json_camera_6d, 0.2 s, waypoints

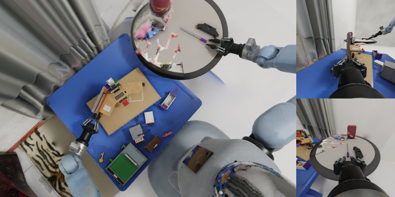R 314 -289 1209, -74 -35 57, 51 -85 13, 26. L -251 64 1215, 39 -84 38, 92 40 -6, 10. Camera 1304, 0 -15 -99
{"right": {"position": [0.314, -0.289, 1.209], "rotation": [-0.441, -0.388, -0.809, 0.507, -0.852, 0.132], "gripper": 0.026}, "left": {"position": [-0.251, 0.064, 1.215], "rotation": [0.100, -0.377, -0.921, 0.915, 0.398, -0.064], "gripper": 0.010}}

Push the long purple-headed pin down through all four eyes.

{"right": {"position": [0.308, -0.294, 1.215], "rotation": [-0.440, -0.389, -0.809, 0.508, -0.851, 0.133], "gripper": 0.026}, "left": {"position": [-0.251, 0.064, 1.215], "rotation": [0.099, -0.377, -0.921, 0.915, 0.398, -0.065], "gripper": 0.000}}
